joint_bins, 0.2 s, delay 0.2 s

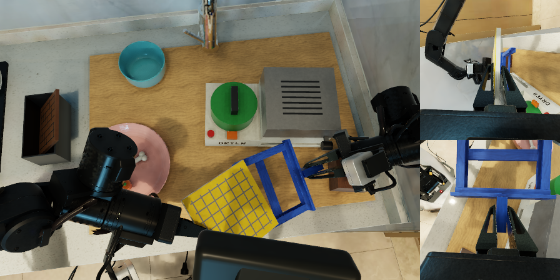R joints 11 114 -102 63 52 -121, 352 -134 134, -25 79 -55, 84 46 28, 14. L joints -43 77 -51 5 -37 139, 213 51 237, -10 -91 -40, 7 40 -92, 7. Camera 208 44 702, 30 4 -95, 13 -99 0

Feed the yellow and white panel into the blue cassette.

128 134 116 138 129 120 0 128 127 123 141 127 134 5
